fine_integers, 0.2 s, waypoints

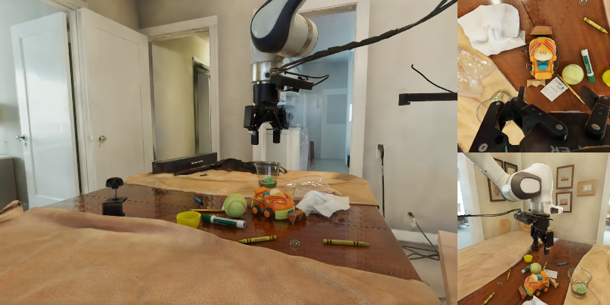R 530 -109 195, 0 0 -100, 23 97 0, 88. Camera 187 530 250, 59 -80 -11, -80 -59 -2
52977,-10948,19516,-3562,-31180,-68,8827

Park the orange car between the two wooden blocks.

done
